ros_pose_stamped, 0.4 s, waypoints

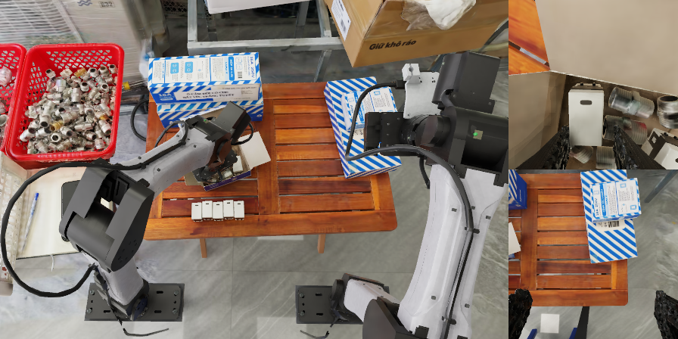R 274 -268 316, 47 2 -88, 2 -100 -1, 94. L 314 78 40, 19 13 -97, 53 -85 -2, 35. Camera -17 -25 900, 35 0 -94, 1 -100 1
right_pose: {position: {x: 0.2741, y: -0.2681, z: 0.3161}, orientation: {x: -0.970, y: -0.010, z: -0.242, w: 0.007}}
right_gripper: {position: 0.0940}
left_pose: {position: {x: 0.3145, y: 0.0779, z: 0.0397}, orientation: {x: -0.955, y: -0.272, z: -0.110, w: 0.039}}
left_gripper: {position: 0.0348}

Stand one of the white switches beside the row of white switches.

left_pose: {position: {x: 0.3189, y: 0.0819, z: 0.0350}, orientation: {x: -0.957, y: -0.263, z: -0.112, w: 0.040}}
left_gripper: {position: 0.0293}
